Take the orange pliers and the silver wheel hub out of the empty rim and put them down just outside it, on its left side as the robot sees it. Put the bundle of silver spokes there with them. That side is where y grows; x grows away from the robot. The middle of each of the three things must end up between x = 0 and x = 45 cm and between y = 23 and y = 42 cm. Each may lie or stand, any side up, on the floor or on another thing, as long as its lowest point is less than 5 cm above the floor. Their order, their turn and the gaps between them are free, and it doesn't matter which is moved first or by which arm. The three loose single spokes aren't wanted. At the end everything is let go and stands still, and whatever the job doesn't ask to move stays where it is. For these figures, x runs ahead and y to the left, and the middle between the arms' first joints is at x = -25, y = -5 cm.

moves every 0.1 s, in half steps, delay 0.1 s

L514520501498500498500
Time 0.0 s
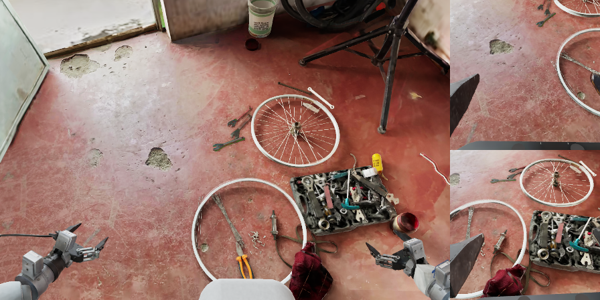C561 R618751312469557576593500537102e612721170 L398751318534557574591500458102e397721176

L528542502494498496500
L552570504490498495500e494470496
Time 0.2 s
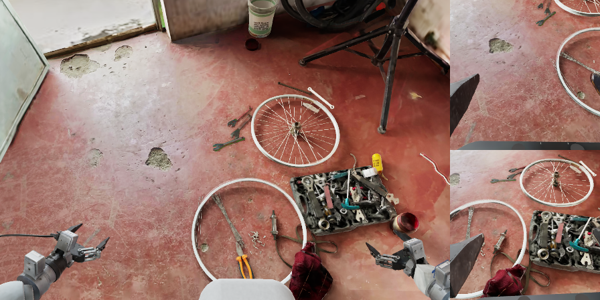C561 R618751312469557576593500537102e612721170 L399753319534558574591499459102e397721176

L571588507487498493500e486462501
L591606506485498491500
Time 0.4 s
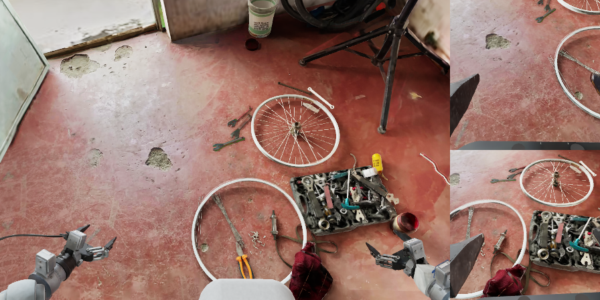C561 R618751312469557576593500537102e612721170 L404761320533560573592496461102e397719176

L601608507485498491500
L609602511485500489500e455486543
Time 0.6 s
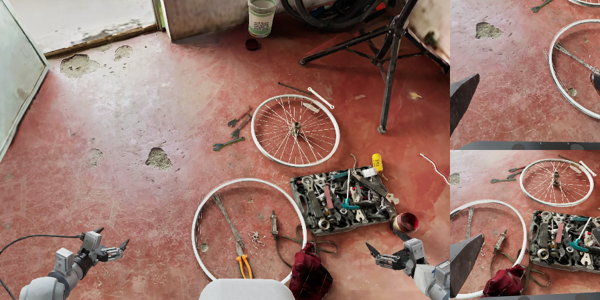C561 R618751312469557576593500537102e612721170 L410769320533562571593493463102e395718176

L613598512483500489500e438480562
L613600508481498491500
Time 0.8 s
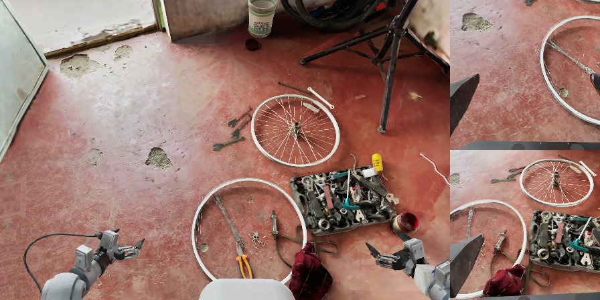C561 R618751312469557576593500537102e612721170 L422782323535565568593487465102e390718182

L617592512483498489500
L621584516485498489460e432510619
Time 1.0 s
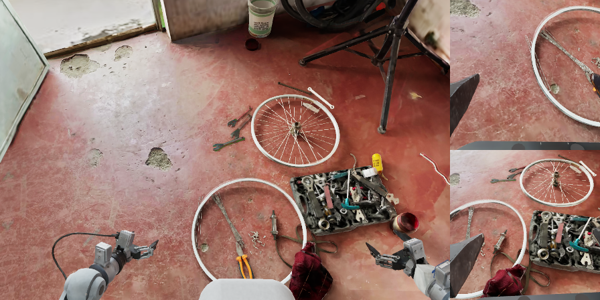C561 R618751312469557576593500537102e612721170 L433792324536568564593482468102e384718190

L622582518485498491460e428500649
L621582514483500491460
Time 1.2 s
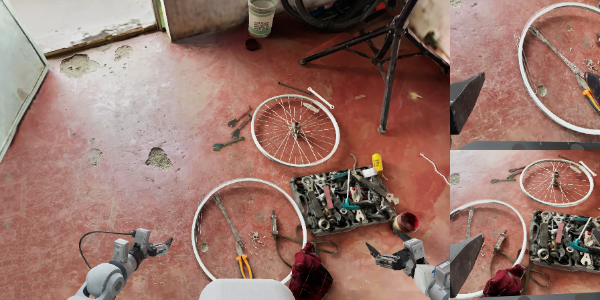C561 R618751312469557576593500537102e612721170 L442798326537569562593478470093e379719199

L619578516485498491470
L620576522485498493482
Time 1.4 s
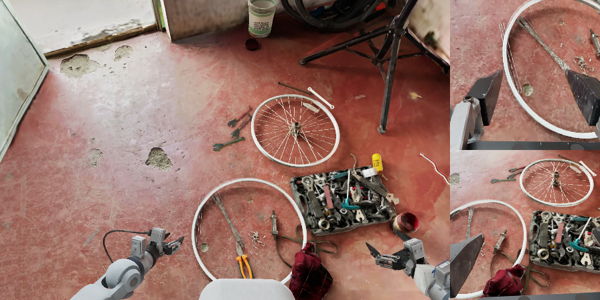C561 R618751312469557576593500537102e612721170 L456808328539572558592472473057e374724217

L634572527485498489491e578680551
L637558535487496489500
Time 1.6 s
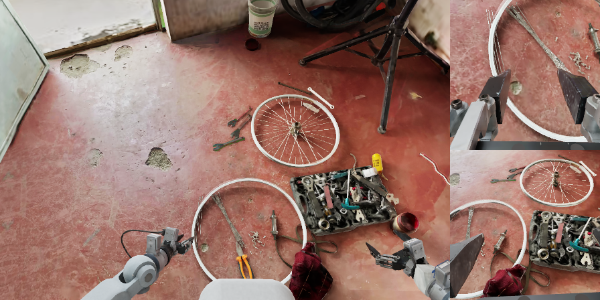C561 R618751312469557576593500537102e612721170 L468817329540574554592468476045e378739223

L627558533485496491500
L628558529485496491500e593606568
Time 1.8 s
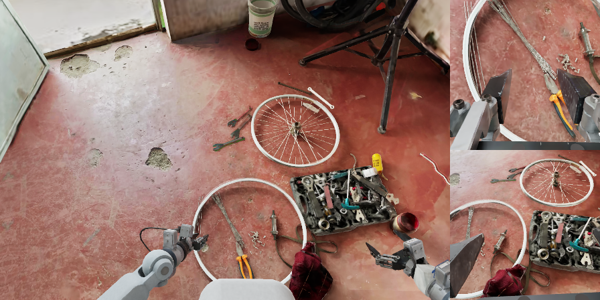C561 R618751312469557576593500537102e612721170 L482823332542575551591464479044e388755228

L622560530485496491500e587582574
L622564530485496491500
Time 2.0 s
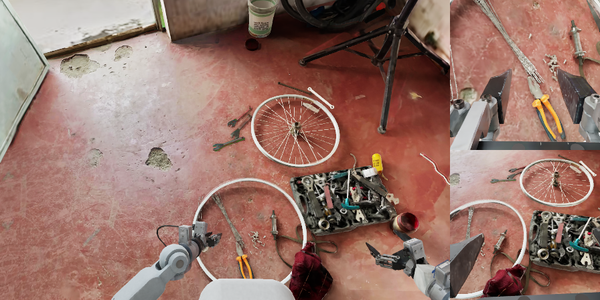C561 R618751312469557576593500537102e612721170 L492827334543576548590461482044e396764233

L620566530485496493500
L618572528483496493500
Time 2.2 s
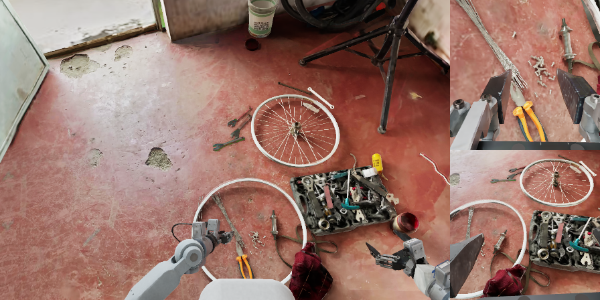C561 R618751312469557576593500537102e612721170 L508834338545577544589456486044e408773241

L616574530483496493500e590534578
L607580533483496493500e580520583
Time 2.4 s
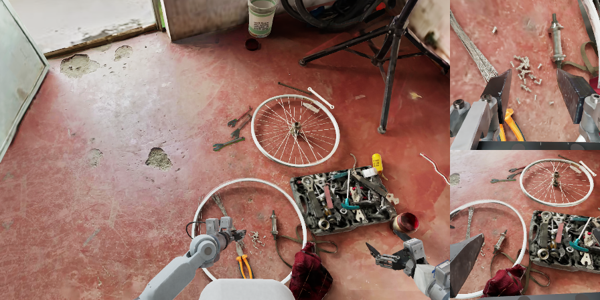C561 R618751312469557576593500537102e612721170 L521841341548578540587452490044e419779247

L603582535486496495500
L586578532488496497500
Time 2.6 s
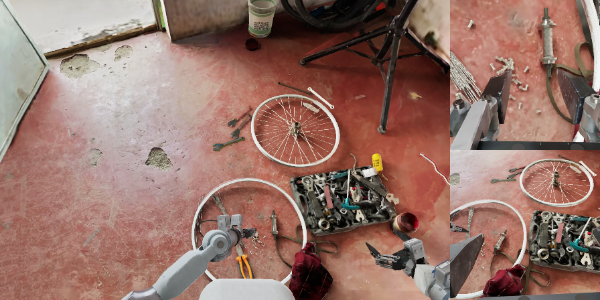C561 R618751312469557576593500537102e612721170 L529846343549579538586450493044e425780253

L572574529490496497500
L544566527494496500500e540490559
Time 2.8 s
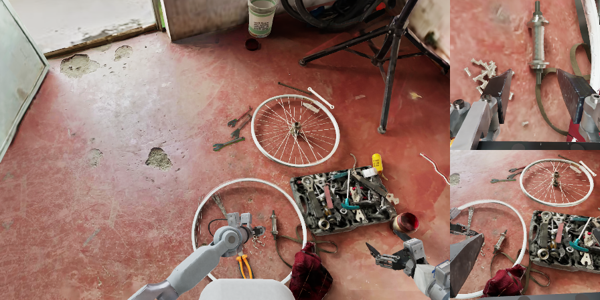C561 R618751312469557576593500537102e612721170 L542855347551579534585447496044e437782260

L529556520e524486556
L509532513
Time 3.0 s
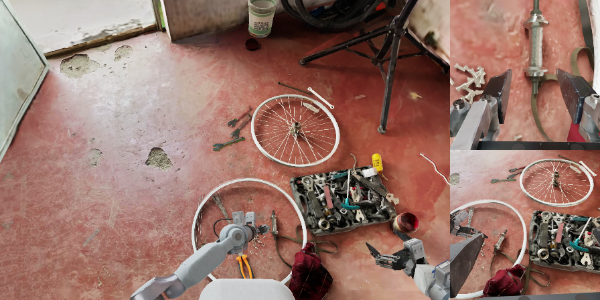C561 R618751312469557576593500537102e612721170 L546861349551579534584446499044e441781265

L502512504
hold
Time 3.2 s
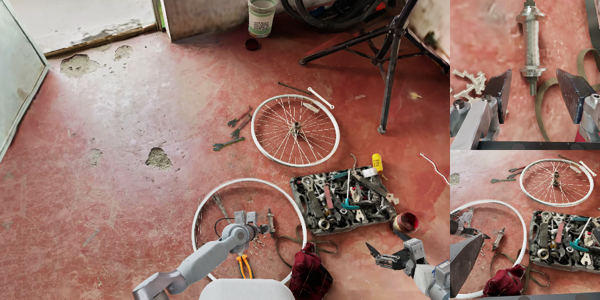C561 R618751312469557576593500537102e612721170 L547863350550580533585447498044e442781267

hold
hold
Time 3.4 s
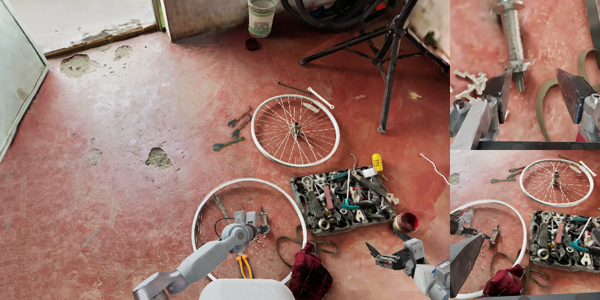C561 R618751312469557576593500537102e612721170 L547863350550580533585447499044e442781268

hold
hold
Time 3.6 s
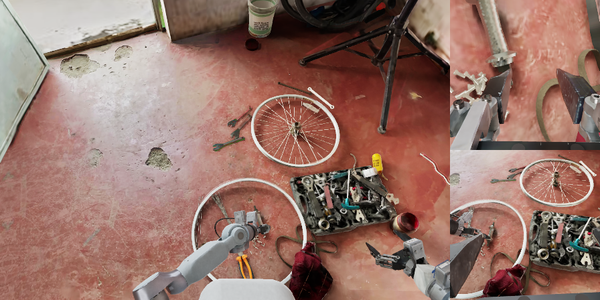C561 R618751312469557576593500537102e612721170 L547863350550580534585447499044e442781268

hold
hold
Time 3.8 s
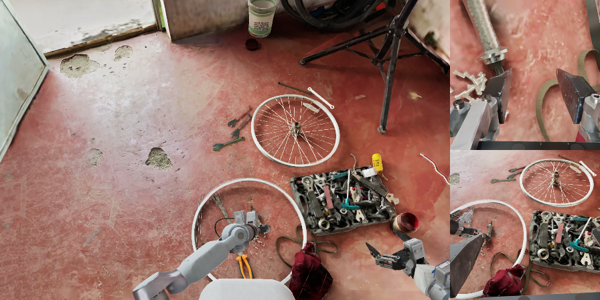C561 R618751312469557576593500537102e612721170 L547863350550580534585447499044e442781268

L483504513498488506493
L464506529497476514493
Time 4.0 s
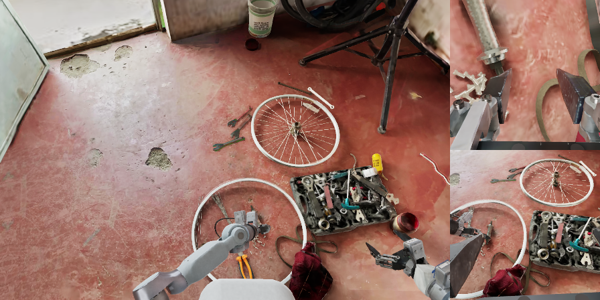C561 R618751312469557576593500537102e612721170 L546864351549580534586448500043e442781268

L455514539497466520495
L451524545496460522500
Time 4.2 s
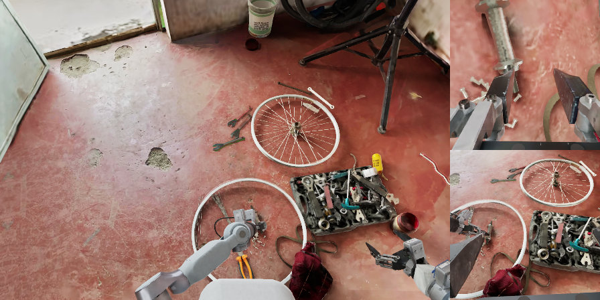C561 R618751312469557576593500537102e612721170 L542864355540583538588454509038e445781267

L473542538495466518500e552492530
L490554535497472516500e559484544
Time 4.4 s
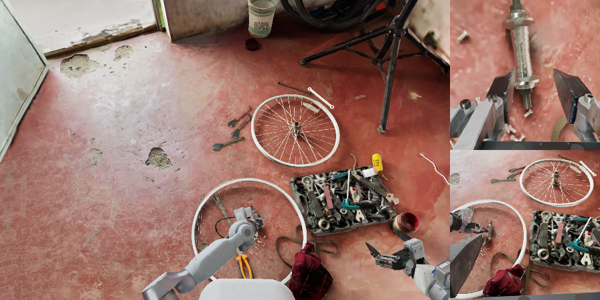C561 R618751312469557576593500537102e612721170 L538867359528586542589460523038e451781269

L496552524499486512500
L501546514
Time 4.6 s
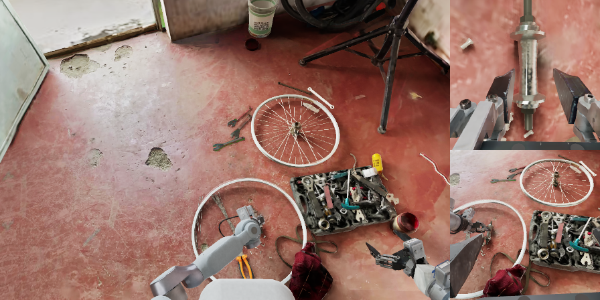C561 R618751312469557576593500537102e612721170 L538872363521588544588464530038e456779273

L491534511
L493520511
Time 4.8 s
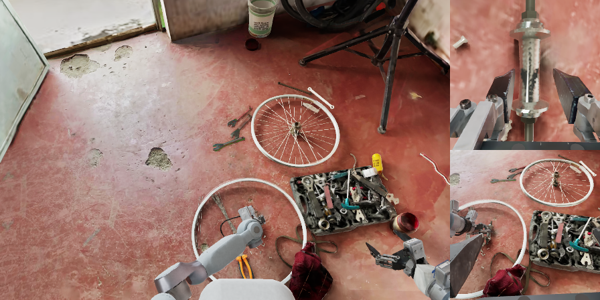C561 R618751312469557576593500537102e612721170 L538876364519588543588465531038e458778276

L500508504500502502462
L498502502500502502462
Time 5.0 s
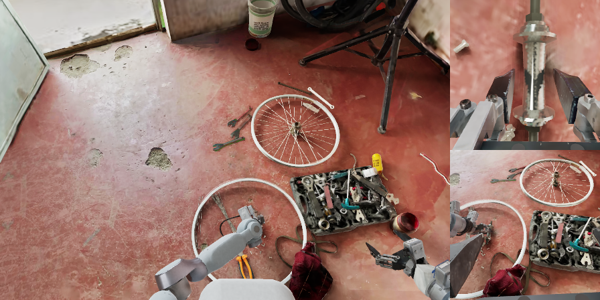C561 R618751312469557576593500537102e612721170 L538877364519588543589466531032e458777278

L500500500500500500474
L500500500500500500480
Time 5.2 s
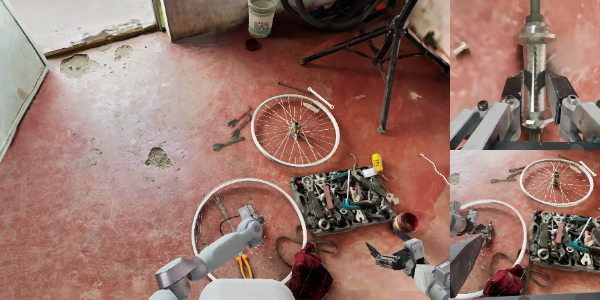C561 R618751312469557576593500537102e612721170 L538877365519588543589466531020e458777279

L498500500500500500480
L498500500500500500480
L498486500
L496470498
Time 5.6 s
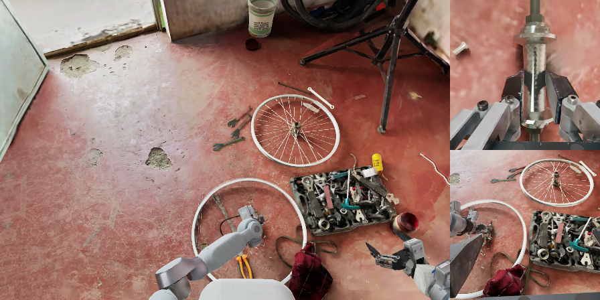C561 R618751312469557576593500537102e612721170 L538877365518588543589466531020e458777279

L492448497
L490434495e450496505
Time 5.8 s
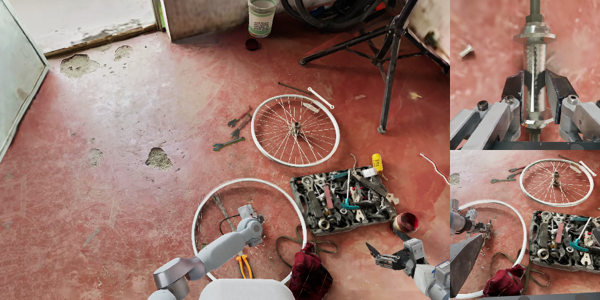C561 R618751312469557576593500537102e612721170 L537874364518589543589467531020e456777279

L487434493e446494508
L486436497
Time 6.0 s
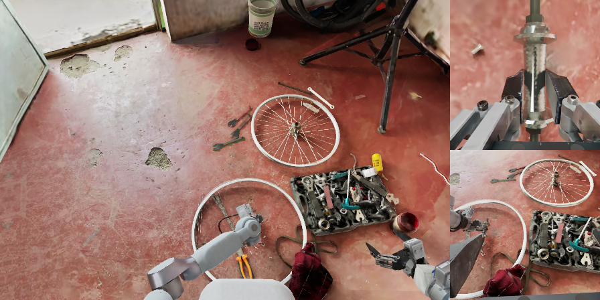C561 R618751312469557576593500537102e612721170 L535869363518589542589467532020e451777279

L496460498
L502482500
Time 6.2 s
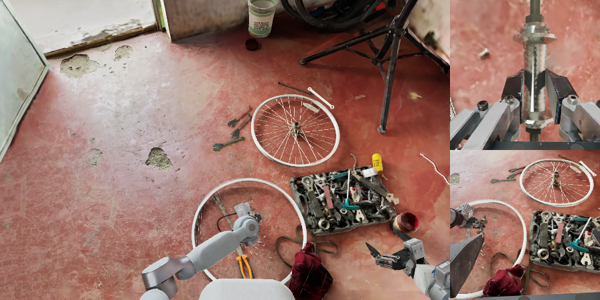C561 R618751312469557576593500537102e612721170 L533863363518589543589467531020e447776279

L502496498
hold
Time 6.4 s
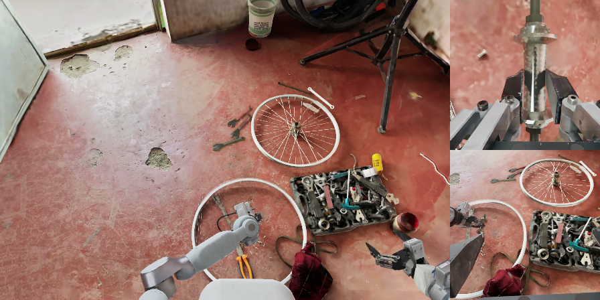C561 R618751312469557576593500537102e612721170 L533862363519588543589466531020e447776279

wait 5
L466492502498500502490
L434486503498500506490
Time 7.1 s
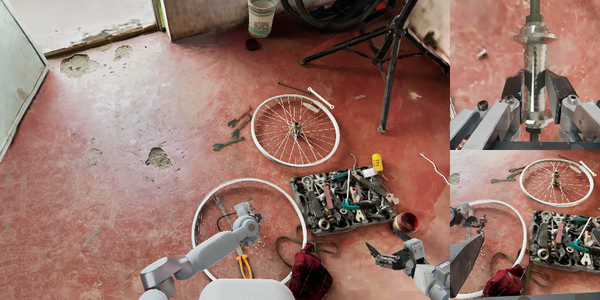C561 R618751312469557576593500537102e612721170 L533862362519588543589466531020e445776279

L394482507499498510490
L384480504497500510490
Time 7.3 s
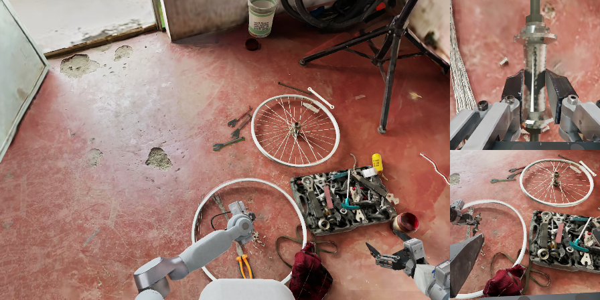C561 R618751312469557576593500537102e612721170 L523861363515589542590470532020e440775278

L372484507497500510490
L368486507497500510490
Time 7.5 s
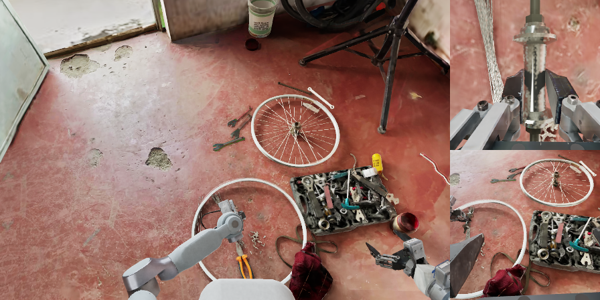C561 R618751312469557576593500537102e612721170 L510859363512591541591474532020e431774277

L368492503497500510490
L366496505497500512490e440488466
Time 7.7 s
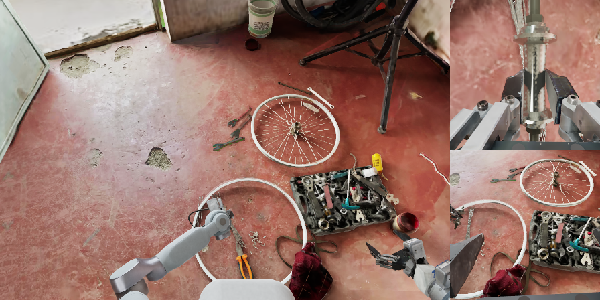C561 R618751312469557576593500537102e612721170 L497858364508592539592478532020e423772276

L368498505495500512490e447490464
L368498503495498510490
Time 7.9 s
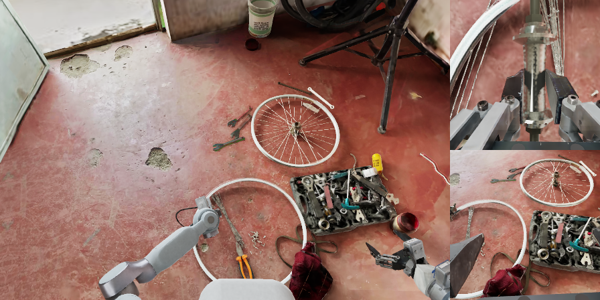C561 R618751312469557576593500537102e612721170 L486858364505592538593482532020e418770274

L360498506497498512490
L362498505497500512490
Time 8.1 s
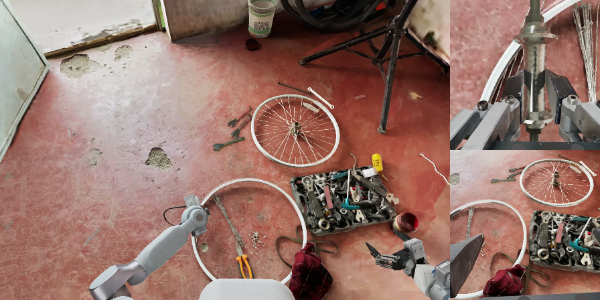C561 R618751312469557576593500537102e612721170 L469858364500593536594487533020e411768270

L366508503497500512490e452476477
L364516505497500512490e460478479
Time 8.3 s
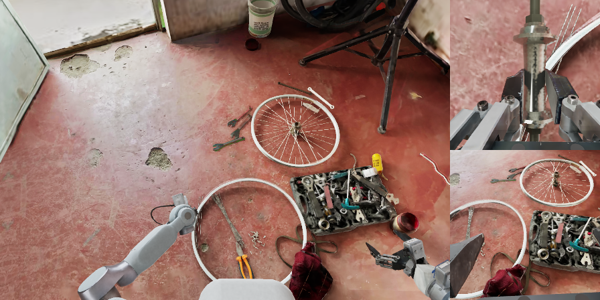C561 R618751312469557576593500537102e612721170 L458858365497594535594491532020e406765269

L374536501495498512490
L384550502495498512490
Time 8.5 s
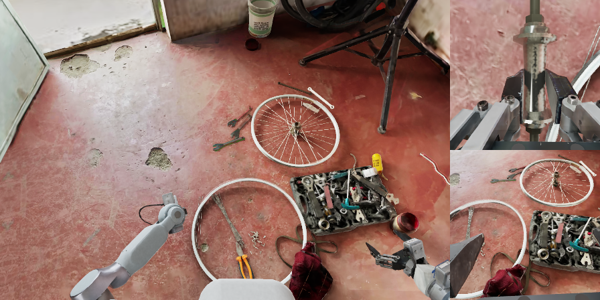C561 R618751312469557576593500537102e612721170 L442860365493594534595496532020e401762267

L426562499496498506490
L452568501
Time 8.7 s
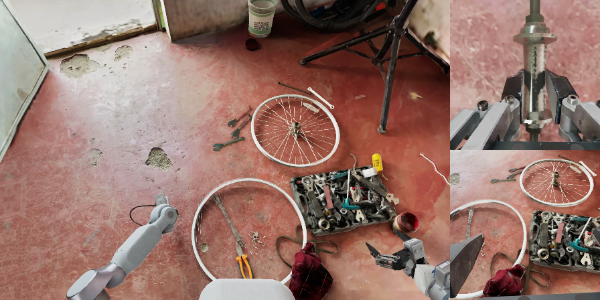C561 R618751312469557576593500537102e612721170 L433866365490594533595499532020e400762266

L478558500
L492544499
